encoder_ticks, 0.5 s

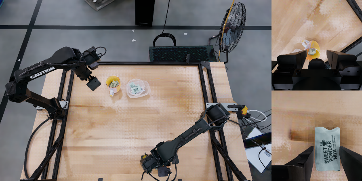R joints 34 126 93 -52 -10 -62, -262 -112 36, -18 0 -98, -10 99 1, 33. L joints 30 80 80 -81 -2 -13, 127 242 223, 12 -13 -98, 74 67 0, 49. Camera -307 6 1039, 42 0 -91, 1 -100 0
2439,3477,3108,1461,1938,1343,33,2393,2956,2957,1126,2020,1905,49

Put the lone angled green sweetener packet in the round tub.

2346,3347,3051,1439,1944,1506,27,2393,2956,2957,1126,2020,1905,50
